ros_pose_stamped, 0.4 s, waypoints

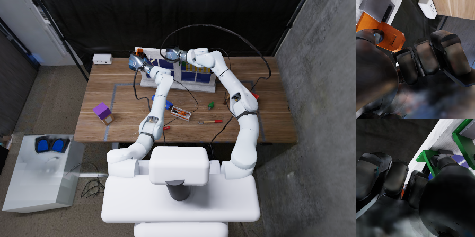R 757 58 330, 77 0 -63, -13 -98 -15, 4, tips -16 -154 238, -18 -167 239, -5 -142 145, 20 -138 143, 37 -147 131. L 782 280 332, 89 9 -46, -11 99 -2, 4, tips -37 159 225, -38 173 223, -20 155 132, 0 156 130, 15 166 116. Camera -180 -10 1308, 46 2 -89, 2 -100 -2
right_pose: {position: {x: 0.7567, y: 0.0583, z: 0.3303}, orientation: {x: -0.899, y: 0.093, z: -0.426, w: 0.042}}
right_gripper: {position: 0.0041}
right_thumb: {thumb_x: -0.0161, thumb_y: -0.1542, thumb_z: 0.2379}
right_index: {index_x: -0.0176, index_y: -0.1666, index_z: 0.2385}
right_middle: {middle_x: -0.0050, middle_y: -0.1421, middle_z: 0.1448}
right_ring: {ring_x: 0.0205, ring_y: -0.1380, ring_z: 0.1433}
right_little: {little_x: 0.0367, little_y: -0.1474, little_z: 0.1311}
left_pose: {position: {x: 0.7820, y: 0.2799, z: 0.3316}, orientation: {x: -0.055, y: 0.851, z: 0.021, w: 0.521}}
left_gripper: {position: 0.0040}
left_thumb: {thumb_x: -0.0371, thumb_y: 0.1593, thumb_z: 0.2247}
left_index: {index_x: -0.0378, index_y: 0.1733, index_z: 0.2231}
left_middle: {middle_x: -0.0197, middle_y: 0.1546, middle_z: 0.1324}
left_ring: {ring_x: 0.0002, ring_y: 0.1556, ring_z: 0.1302}
left_little: {little_x: 0.0148, little_y: 0.1660, little_z: 0.1160}

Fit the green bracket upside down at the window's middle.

right_pose: {position: {x: 0.7567, y: 0.0583, z: 0.3212}, orientation: {x: -0.899, y: 0.093, z: -0.427, w: 0.042}}
right_gripper: {position: 0.0000}
right_thumb: {thumb_x: -0.0162, thumb_y: -0.1542, thumb_z: 0.2380}
right_index: {index_x: -0.0177, index_y: -0.1670, index_z: 0.2388}
right_ring: {ring_x: 0.0205, ring_y: -0.1379, ring_z: 0.1435}
left_pose: {position: {x: 0.7821, y: 0.2798, z: 0.3187}, orientation: {x: -0.056, y: 0.853, z: 0.020, w: 0.518}}
left_gripper: {position: 0.0000}
left_thumb: {thumb_x: -0.0374, thumb_y: 0.1586, thumb_z: 0.2251}
left_index: {index_x: -0.0379, index_y: 0.1737, index_z: 0.2233}
